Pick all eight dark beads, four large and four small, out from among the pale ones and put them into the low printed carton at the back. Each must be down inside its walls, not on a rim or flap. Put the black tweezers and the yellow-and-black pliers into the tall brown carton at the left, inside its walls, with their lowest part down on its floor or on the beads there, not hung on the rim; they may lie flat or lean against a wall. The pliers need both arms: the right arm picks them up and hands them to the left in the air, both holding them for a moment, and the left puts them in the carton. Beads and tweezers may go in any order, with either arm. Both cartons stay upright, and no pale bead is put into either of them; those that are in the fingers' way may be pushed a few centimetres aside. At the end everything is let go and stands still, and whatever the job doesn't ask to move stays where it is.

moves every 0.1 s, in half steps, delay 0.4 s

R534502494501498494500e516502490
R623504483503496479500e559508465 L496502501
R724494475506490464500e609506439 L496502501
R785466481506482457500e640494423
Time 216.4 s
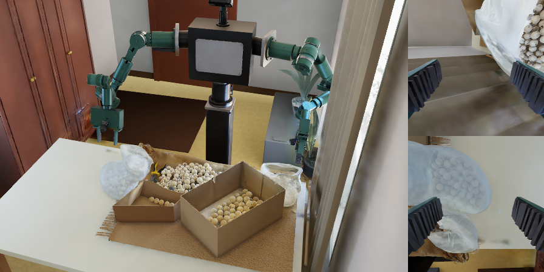C534 R378779642492596474404500528080e377757706 L605775608476539411508592538080e675745724

R792438498507478461500e648478423
R746426513504478472500e631468436
R654444516501484485500e585472461
R562474508501492494500e535486483
R515492501
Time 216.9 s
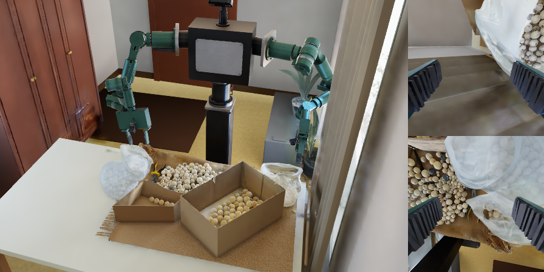C534 R418777639515596478405520522080e394758697 L605775608476539411508592538080e675745724

R502496500
hold
hold
R502510501500502500500e501506506
R500538502499506504500e502520526
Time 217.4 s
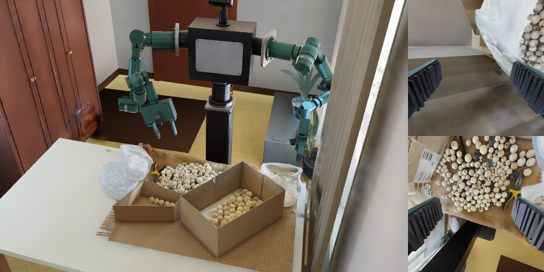C534 R453767641529594482406532513080e412754689 L605775608476539411508592538080e675745724

R498574507500512510500e506538552
R494606516497516515500e507552579
R488624528494516518500e506560603
R483632541493514522500e508558619
R480628554492510525500e509550630
R480614562489506523500e508540636
R481596568487502524500e508528636
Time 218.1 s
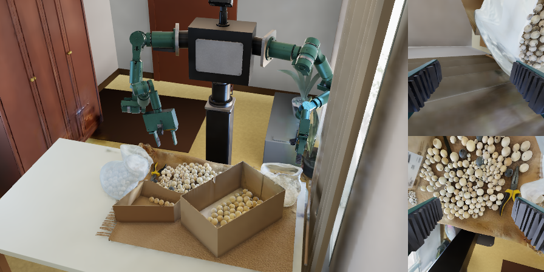C534 R451784643519596478405524521080e413761701 L605775608476539411508592538080e675745724

R485574567489498521500e507516624
R490552560490496517500e507506605
R493534547491496513500e503500582
R497518530496498507500e502498549
R501506512e502498518
